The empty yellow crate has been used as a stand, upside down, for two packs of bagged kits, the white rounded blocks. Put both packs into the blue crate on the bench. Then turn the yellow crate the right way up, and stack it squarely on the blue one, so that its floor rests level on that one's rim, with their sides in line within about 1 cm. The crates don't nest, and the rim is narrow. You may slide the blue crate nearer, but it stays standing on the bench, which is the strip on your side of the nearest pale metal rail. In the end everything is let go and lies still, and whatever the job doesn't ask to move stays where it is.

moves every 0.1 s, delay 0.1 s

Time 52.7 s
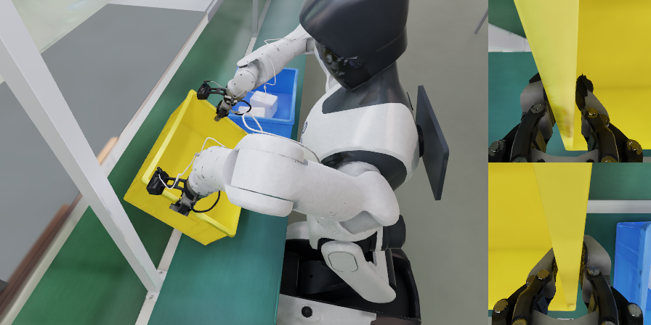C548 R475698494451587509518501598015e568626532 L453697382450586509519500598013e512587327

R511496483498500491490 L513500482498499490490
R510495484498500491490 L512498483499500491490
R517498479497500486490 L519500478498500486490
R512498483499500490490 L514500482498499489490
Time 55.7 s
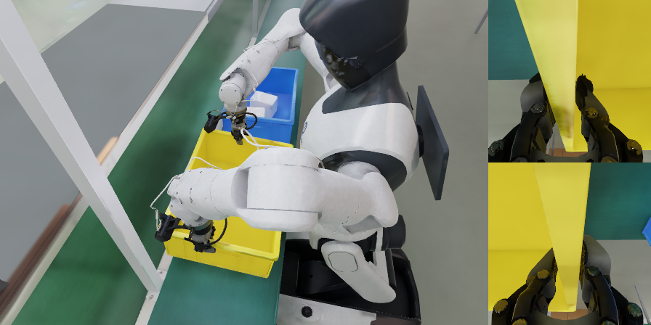C548 R501705465508600498519501598015e547615517 L479704353507600499519500598013e517586318

R499512472e479497480 L501513471499500497490
R500514466500499497490 L502515465499499496490
R497514466 L500514464499499497490e500512482
R495513465 L497514463e501513481
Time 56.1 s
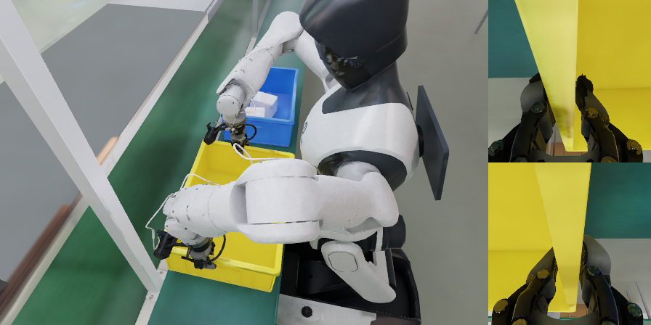C548 R501710454512599497519501598015e539615511 L479709342511599498519500598013e517588314

R494513464 L495513464
R497508478 L498508477
R497508479500499499490 L498508477
R495510471e483500472 L496510470499500498490
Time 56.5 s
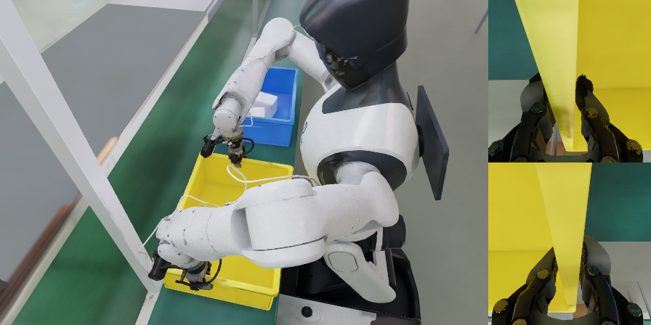C548 R499713443512599497519501598015e531616501 L477713331511599498519500598013e517592309

R495513464499500498490e480503466 L495513463
R497508479 L498509477e500510490
R496509478 L498509477e501511489
R495511473e488503472 L496511472
